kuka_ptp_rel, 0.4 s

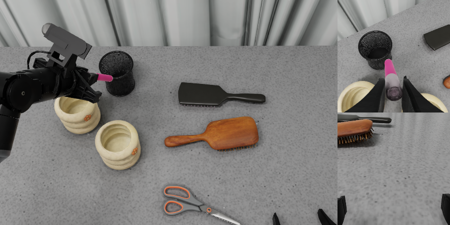R joints 8 -1 0 -6 25 4, 172 -296 41, 94 10 -33, 10 -99 0, 100. L joints -12 93 -110 -13 68 19, 413 168 261, 61 -33 -72, -52 -85 -6, 16. Camera -1 -4 861, 48 1 -88, 0 -100 -1

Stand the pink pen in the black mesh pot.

L: PTP_REL {A1 -0.67, A2 5.99, A3 -4.34, A4 3.42, A5 -3.04, A6 -6.86}
L: GRIP(0.0)
